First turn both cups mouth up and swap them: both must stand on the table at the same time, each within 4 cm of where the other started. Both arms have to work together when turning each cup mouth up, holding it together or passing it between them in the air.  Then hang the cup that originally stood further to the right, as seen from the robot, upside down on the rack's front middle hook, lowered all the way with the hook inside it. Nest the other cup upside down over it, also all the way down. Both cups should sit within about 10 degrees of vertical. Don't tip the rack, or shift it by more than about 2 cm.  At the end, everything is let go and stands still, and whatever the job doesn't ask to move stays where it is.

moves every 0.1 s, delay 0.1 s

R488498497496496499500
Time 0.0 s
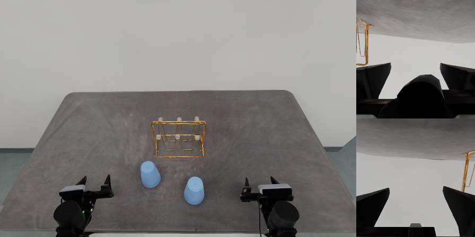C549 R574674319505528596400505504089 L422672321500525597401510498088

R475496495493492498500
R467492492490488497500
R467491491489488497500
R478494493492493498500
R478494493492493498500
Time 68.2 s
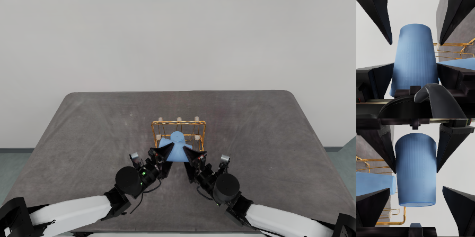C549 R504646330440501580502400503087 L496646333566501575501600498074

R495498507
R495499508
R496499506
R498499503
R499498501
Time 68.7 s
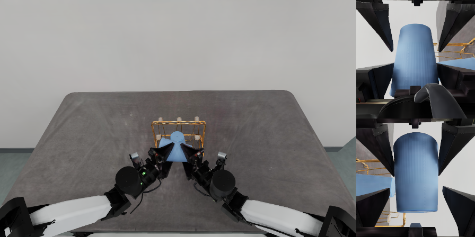C549 R502646333440501580502400503087 L496646333566501575501600498074

hold
hold
hold
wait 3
R500501501500500500460
R500501501500500500460
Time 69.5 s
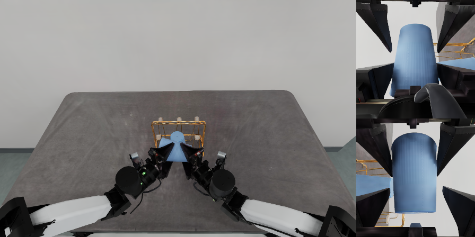C549 R502645333440501580502400502075 L496646333566501575501600498074

R500500500500500500460
R500499500500500501460
R500499500500500501460
R500499500500500501460
hold
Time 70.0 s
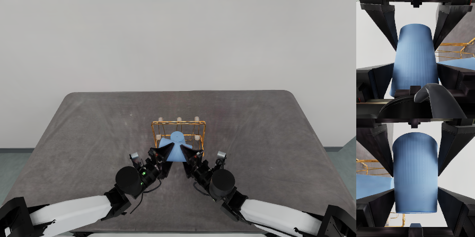C549 R502646333440501580502400502064 L496646333566501575501600498074

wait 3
L500500500500500500516
L500500499500500500516
L500500499500500500514
hold
L499502500
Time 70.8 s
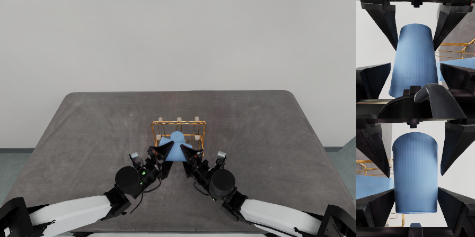C549 R502645333440500580503400502064 L496645333566500575501600499088

L499502500
L500502500
L494502493
L488502486
L481502478
L478503473
L483504480
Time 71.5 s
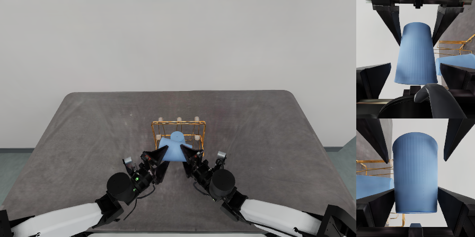C549 R502645333440500580503400502064 L489645326565499576502600499088

R499494503500499494490 L484504482
R499488507499499488490 L482505479
R498485509499498483490 L480505477
R498490510498498479490 L481506477
R498496510497498477490 L489505486
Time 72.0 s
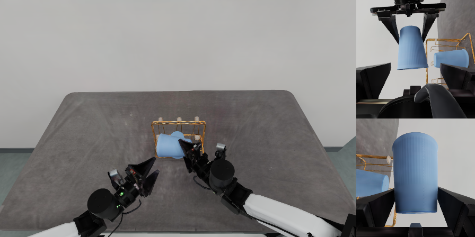C549 R501640336440512579485401504064 L480645316565498576503600500088

R499497510497498477490 L496505495
R499498510498498477490 L499504500
R499500511498498477490
R499501511498498477490
R499502512498498477490
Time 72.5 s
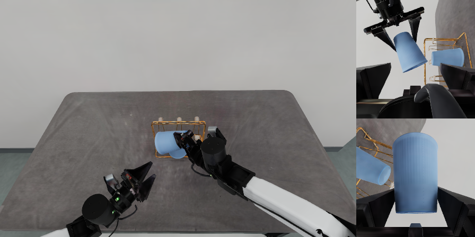C549 R500638341445535576453412506064 L479646315565500576502600499088

R500502513498498477490
R501503513498498477490
R501504513498499478490
R501504513499499478490
R501505512499499477490
